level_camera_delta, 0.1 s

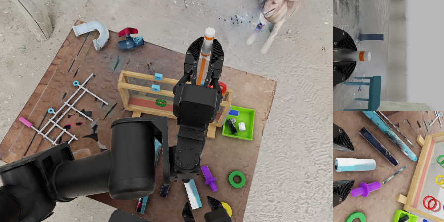R 88 787 62, -19 71 68, 96 0 27, 51. L 81 463 340, 21 0 98, 98 0 -21, 18. Camera 845, 0 92 39, 100 0 0

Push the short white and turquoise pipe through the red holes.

R499510501500500500495 L500518500500500500482
